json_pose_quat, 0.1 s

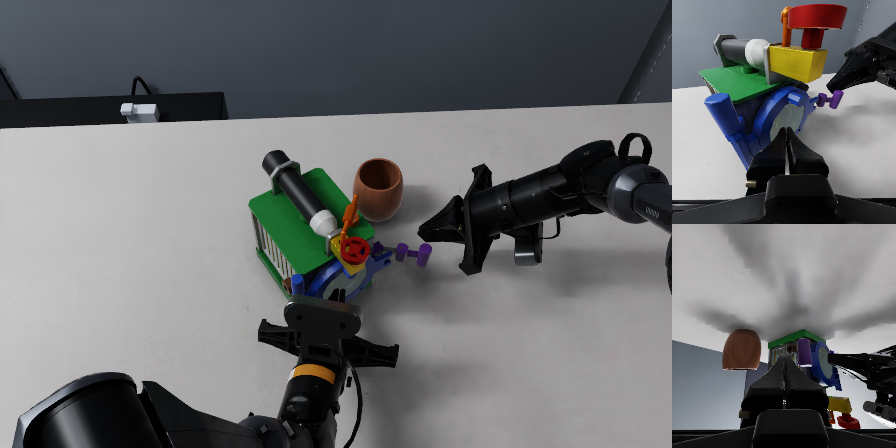R 430 -140 83, 20 71 -68, -95 30 4, 0. L 344 -10 64, 93 -23 -30, -25 -97 -4, 0. Camera -8 16 719, 59 -4 -81, -6 -100 0
{"right": {"position": [0.430, -0.140, 0.083], "rotation": [0.312, -0.536, 0.743, 0.249], "gripper": 0.000}, "left": {"position": [0.344, -0.010, 0.064], "rotation": [0.059, 0.798, -0.114, 0.588], "gripper": 0.000}}

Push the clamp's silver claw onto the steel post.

{"left": {"position": [0.343, -0.010, 0.063], "rotation": [0.059, 0.799, -0.119, 0.586]}}
